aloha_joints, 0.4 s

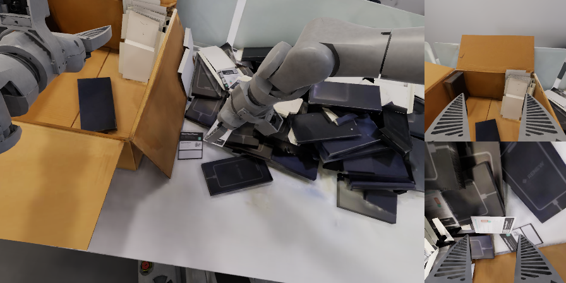R joints 29 -8 -128 -67 -71 45 2, 613 -3 73, 27 13 -95, -78 61 -13, 96. L joints 50 30 -7 -111 -33 67 -2, 735 325 299, 90 -12 -43, -13 -99 1, 119. Camera 256 188 686, 43 -24 -87, -17 -97 18
[0.875, 0.517, -0.123, -1.946, -0.582, 1.167, -0.041, 0.99, 0.513, -0.135, -2.241, -1.169, -1.241, 0.788, 0.030, 0.80]

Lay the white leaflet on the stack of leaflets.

[0.875, 0.517, -0.123, -1.946, -0.582, 1.167, -0.041, 1.00, 0.484, -0.083, -2.237, -1.097, -1.207, 0.828, 0.070, 0.81]
